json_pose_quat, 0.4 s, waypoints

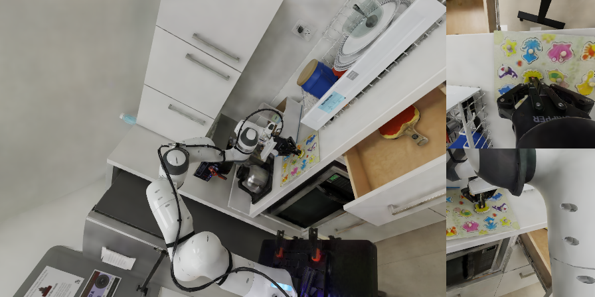R 624 60 29, -6 -16 -99, -27 95 -14, 11. Camera -26 -774 567, 49 86 -16, 31 -34 -89
{"arm": {"position": [0.624, 0.060, 0.029], "rotation": [0.040, 0.131, -0.988, 0.077], "gripper": 0.011}}

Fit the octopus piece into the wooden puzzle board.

{"arm": {"position": [0.628, 0.061, 0.024], "rotation": [0.039, 0.130, -0.988, 0.078], "gripper": 0.000}}
